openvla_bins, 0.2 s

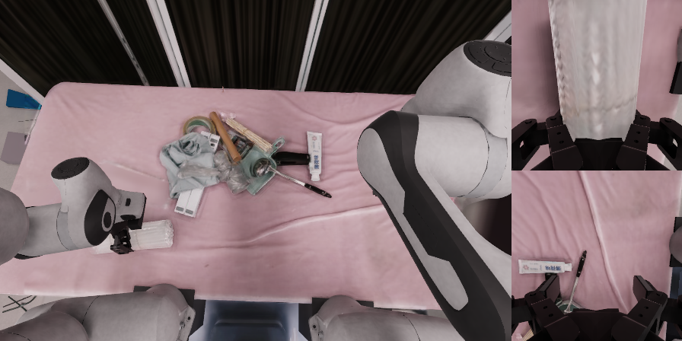R 262 5 603, 0 40 92, -8 91 -40, 85. L -358 196 804, 2 62 79, 10 78 -62, 53. Camera 855, 1 -38 -93

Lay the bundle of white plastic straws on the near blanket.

128 128 128 128 128 128 255 128 129 128 128 128 128 41
